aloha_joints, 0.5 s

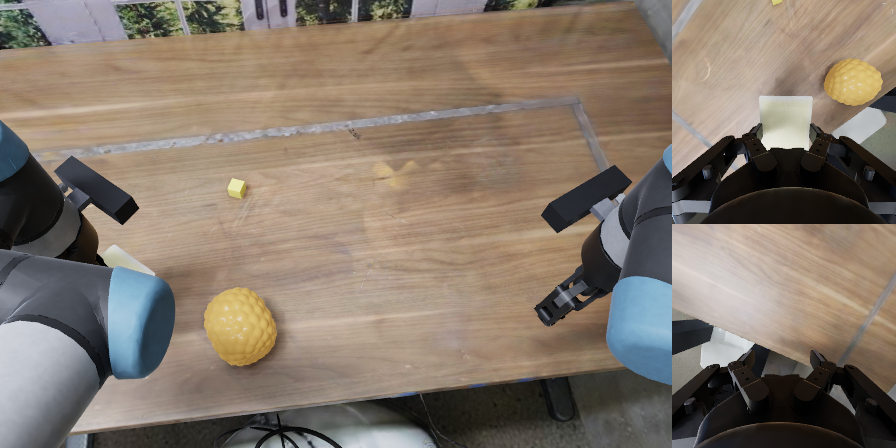R joints -215 -109 135 -117 -90 -58, 334 -322 146, 0 0 -100, 39 -92 0, 85. L joints -198 -92 125 -123 -90 25, 434 252 133, 0 0 -100, -68 -73 0, 70. Camera 149 2 756, 47 -7 -88, -14 -99 1
[-3.448, -1.614, 2.180, -2.138, -1.574, 0.439, 0.82, -3.757, -1.897, 2.362, -2.040, -1.574, -1.015, 1.00]

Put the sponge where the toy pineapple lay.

[-3.738, -1.358, 1.911, -2.128, -1.572, 0.149, 0.82, -3.969, -1.855, 2.339, -2.057, -1.573, -1.224, 1.00]
